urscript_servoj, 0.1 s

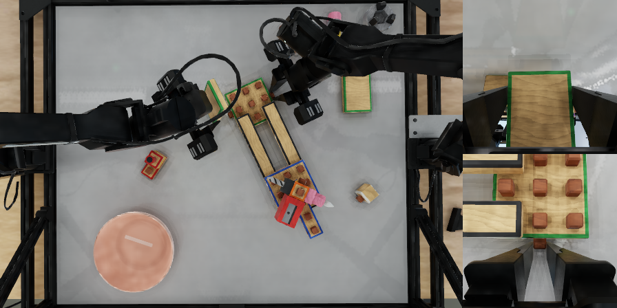R joints -33 109 57 -20 -26 126, 140 -104 18, -21 46 -86, 91 42 0, 13. L joints 11 106 47 9 -11 -12, 103 48 43, 29 -60 -74, 90 43 0, 63. Camera -5 -6 716, 1 1 -100, -1 -100 -1
servoj([-0.5697, 1.8970, 0.9892, -0.3451, -0.4491, 2.2054]) # right
rq_move(212) # right
servoj([0.1839, 1.8419, 0.8149, 0.1502, -0.1887, -0.2072]) # left
rq_move(53) # left

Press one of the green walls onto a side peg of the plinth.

rq_move(255) # right
servoj([0.1694, 1.8548, 0.7659, 0.2685, -0.2064, -0.1970]) # left
rq_move(183) # left
